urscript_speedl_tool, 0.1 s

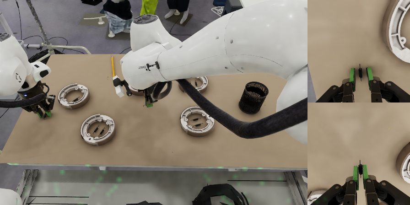R -33 656 569, 0 100 0, -32 0 95, 6. L -442 692 552, 0 100 0, 99 0 10, 21. Camera 705, -2 75 66, 100 2 0

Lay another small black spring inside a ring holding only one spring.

speedl(in_tool([0.007, 0.273, -0.023, 0.01, -0.01, 1.23]), a=5) # right
rq_move(255) # right
speedl(in_tool([0.003, 0.000, 0.000, 0.00, 0.00, 0.00]), a=5) # left
rq_move(189) # left
